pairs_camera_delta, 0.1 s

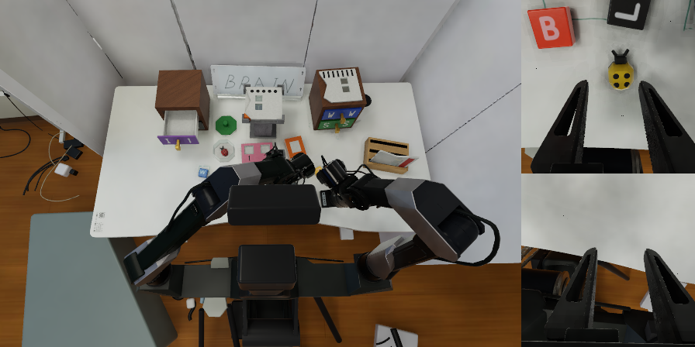R 225 79 895, -2 13 99, 100 -9 3, 42. L 56 38 973, -1 12 99, 100 -1 1, 46. Camera 983, 0 -32 -95

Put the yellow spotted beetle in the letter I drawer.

R: position x=+0 y=+0 z=+0 grip=+1 | L: position x=+7 y=+7 z=+5 rotation rx=-0.4 ry=+0.5 rz=+0.0 grip=+1
